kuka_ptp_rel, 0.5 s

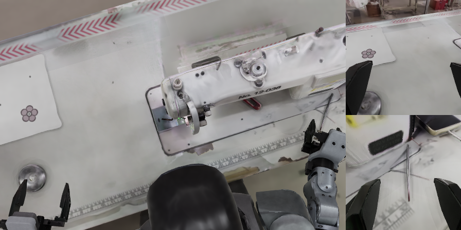R joints 43 -12 -28 -38 44 18 -8, 117 -362 39, 72 -53 -46, -59 -81 0, 56. L joints 11 19 79 -40 -23 50 -84, 156 285 141, 90 -35 -25, -36 -93 1, 82. Camera 111 23 901, 16 -4 -99, -27 -96 0

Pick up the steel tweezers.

R: PTP_REL {A1 -4.71, A2 -0.06, A3 1.17, A4 5.43, A5 -2.15, A6 -0.85, A7 -0.23}
R: GRIP(28.3)
